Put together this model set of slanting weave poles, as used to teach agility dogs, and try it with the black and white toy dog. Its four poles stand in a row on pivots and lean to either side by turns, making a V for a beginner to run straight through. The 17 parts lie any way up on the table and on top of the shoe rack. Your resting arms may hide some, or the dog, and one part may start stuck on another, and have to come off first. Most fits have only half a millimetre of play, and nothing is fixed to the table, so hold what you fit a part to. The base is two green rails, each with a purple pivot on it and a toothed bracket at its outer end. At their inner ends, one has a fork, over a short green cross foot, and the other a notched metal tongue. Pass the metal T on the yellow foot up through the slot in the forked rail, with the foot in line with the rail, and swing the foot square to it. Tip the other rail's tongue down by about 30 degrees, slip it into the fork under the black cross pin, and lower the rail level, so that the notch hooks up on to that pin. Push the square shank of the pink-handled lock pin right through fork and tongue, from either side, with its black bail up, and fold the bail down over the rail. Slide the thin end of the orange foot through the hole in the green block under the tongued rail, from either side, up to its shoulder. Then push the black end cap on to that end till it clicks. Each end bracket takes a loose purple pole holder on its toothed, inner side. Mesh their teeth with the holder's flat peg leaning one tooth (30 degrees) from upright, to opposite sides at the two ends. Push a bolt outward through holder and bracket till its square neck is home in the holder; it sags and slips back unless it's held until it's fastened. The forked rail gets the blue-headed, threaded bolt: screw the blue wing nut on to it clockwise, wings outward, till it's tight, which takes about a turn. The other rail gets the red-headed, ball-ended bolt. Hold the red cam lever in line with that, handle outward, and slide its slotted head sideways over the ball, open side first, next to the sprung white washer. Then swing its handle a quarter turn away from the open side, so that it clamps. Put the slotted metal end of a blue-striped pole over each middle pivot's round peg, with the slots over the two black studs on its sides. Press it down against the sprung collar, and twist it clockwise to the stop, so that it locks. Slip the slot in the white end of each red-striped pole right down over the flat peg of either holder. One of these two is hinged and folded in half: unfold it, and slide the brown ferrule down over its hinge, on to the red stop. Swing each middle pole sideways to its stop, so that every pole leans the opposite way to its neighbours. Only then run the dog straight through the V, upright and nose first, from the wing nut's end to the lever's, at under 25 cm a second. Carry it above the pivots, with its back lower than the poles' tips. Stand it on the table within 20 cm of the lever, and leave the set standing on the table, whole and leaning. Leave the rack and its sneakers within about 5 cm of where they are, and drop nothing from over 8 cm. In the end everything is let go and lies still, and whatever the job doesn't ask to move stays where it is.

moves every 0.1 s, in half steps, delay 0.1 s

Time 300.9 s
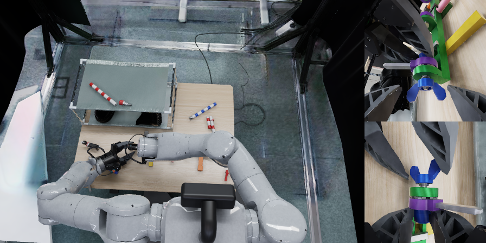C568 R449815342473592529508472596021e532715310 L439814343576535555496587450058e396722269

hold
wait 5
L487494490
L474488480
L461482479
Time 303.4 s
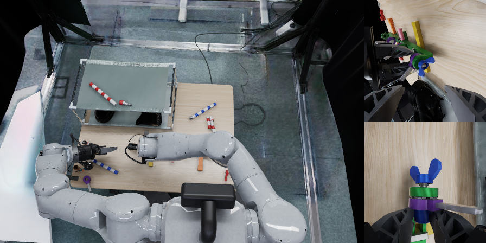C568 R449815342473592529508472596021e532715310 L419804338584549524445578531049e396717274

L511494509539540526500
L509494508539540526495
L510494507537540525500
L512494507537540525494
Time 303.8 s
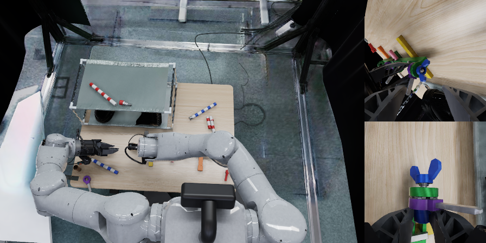C568 R449815342473592529508472596021e532715310 L420804339579560515447553566044e395713275

L512494507536542527500
L510494507536542527495
L512492507537540525500
L513494506537540525495
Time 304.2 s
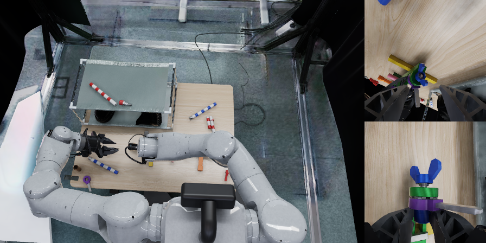C568 R449815342473592529508472596021e532715310 L421803341569572511462522590037e393708273

L513494506537542525500
L513494506537542525500
L513494506537542525500
L525502509520540524500
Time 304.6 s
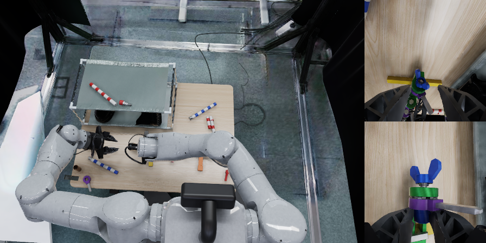C568 R449815342473592529508472596021e532715310 L422803342557581513490491599034e392705271

L535508511503536523500
L539508515486522511500
L534510513474508504500
L523512512471500502500
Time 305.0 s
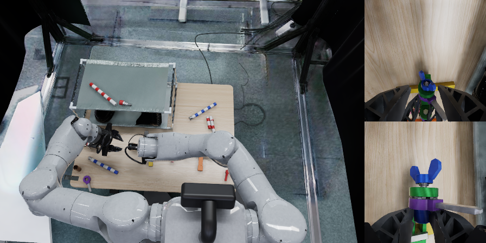C568 R449815342473592529508472596021e532715310 L429806343549587496508500600034e394708277

L523510512472498503500
L519512511474498504500
L520514509473498501500
L516512507475498502500
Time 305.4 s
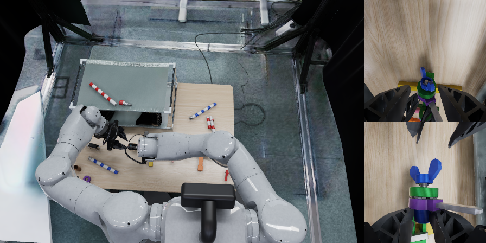C568 R449815342473592529508472596021e532715310 L433808344548585479507520598034e401714288

L514510508479498504500
L515510506480500502500
L515510506480500502500
L507506505488498501500
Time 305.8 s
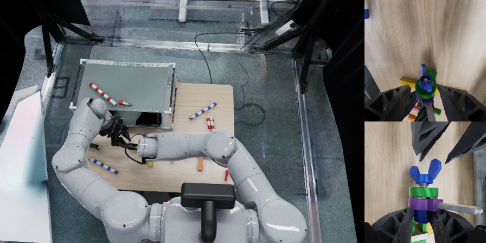C568 R449815342473592529508472596021e532715310 L437810345546582466507535593034e408718297

hold
hold
hold
hold
